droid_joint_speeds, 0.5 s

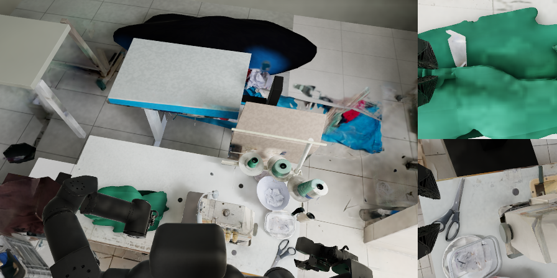R joints 60 -31 -38 -130 20 11 73, 138 -401 214, 11 29 -95, 94 -35 0, 36. L joints -74 40 -132 -111 -136 -58 -12, 296 251 50, 23 10 -97, 97 -14 22, 9. Camera 31 -49 1401, 46 2 -89, 4 -100 0

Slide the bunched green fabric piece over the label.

[0.00, 0.00, 0.00, 0.00, 0.00, 0.00, 0.00, 0.62, 0.00, 0.00, 0.00, 0.00, 0.00, 0.00, 0.00, 1.00]
